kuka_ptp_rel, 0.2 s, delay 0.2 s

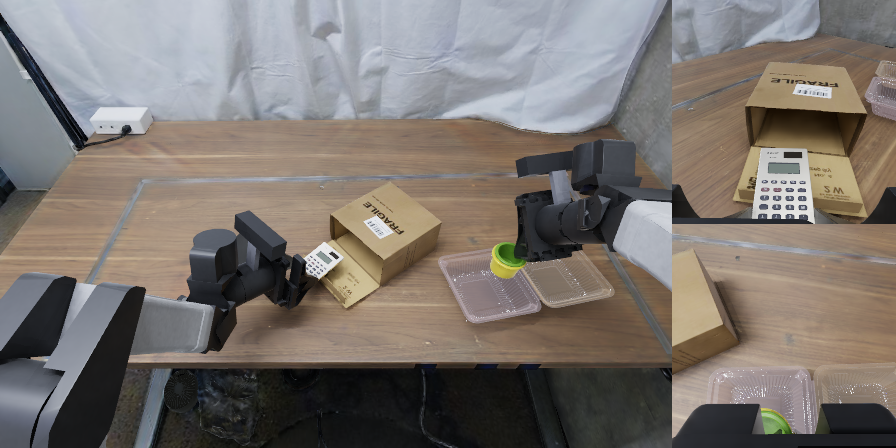R joints -8 98 76 -29 -12 -14, 425 -281 121, 64 13 -76, 19 -98 -1, 9. L joints -9 109 47 41 35 12, 442 87 52, 66 -69 -29, -72 -70 1, 52. Camera 9 21 638, 69 1 -73, 0 -100 -1

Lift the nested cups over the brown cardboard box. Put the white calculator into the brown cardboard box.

R: PTP_REL {A1 2.75, A2 -1.05, A3 -0.79, A4 0.00, A5 0.36, A6 0.79}
R: GRIP(2.8)
L: PTP_REL {A1 0.04, A2 -0.04, A3 -0.08, A4 0.00, A5 0.02, A6 0.01}
L: GRIP(46.0)
